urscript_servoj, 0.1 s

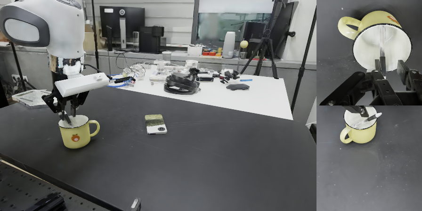R joints 42 12 -24 -155 81 160 -133, 366 96 109, 8 27 -96, -96 29 0, 32. Camera -36 -401 398, 84 36 -41, 40 -91 2
servoj([0.7279, 0.2152, -0.4135, -2.7049, 1.4144, 2.7964, -2.3212])
rq_move(162)

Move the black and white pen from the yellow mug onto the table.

servoj([0.7129, 0.2945, -0.3969, -2.6598, 1.4931, 2.7833, -2.3918])
rq_move(167)
